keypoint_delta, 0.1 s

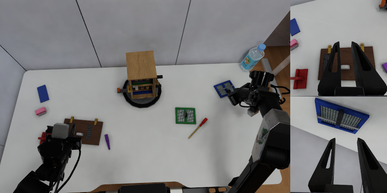R 396 809 398, -9 84 54, -84 23 -50, 32. L -280 698 205, -2 44 90, 98 18 -6, 19. Camera 879, -1 91 42, 100 1 0

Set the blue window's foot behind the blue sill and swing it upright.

R510502509496506492491498497 L500500500496499500505501500
